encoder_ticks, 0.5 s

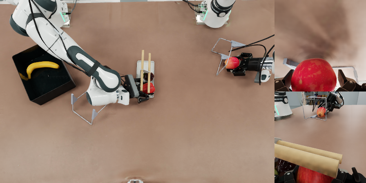R joints 14 65 33 -79 56 137 -126, 489 94 45, -30 86 -42, 94 33 -1, 68. L joints 16 28 10 -131 -32 110 -10, 326 572 26, -38 -67 -64, 87 -49 0, 90. Camera 869 35 1044, -34 -1 -94, 0 100 -1
2213,2786,2422,1146,2683,3608,616,68,2226,2366,2159,561,1683,3299,1939,90

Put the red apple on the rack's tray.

2214,2809,2425,1169,2683,3604,613,29,2226,2368,2159,566,1684,3297,1938,90
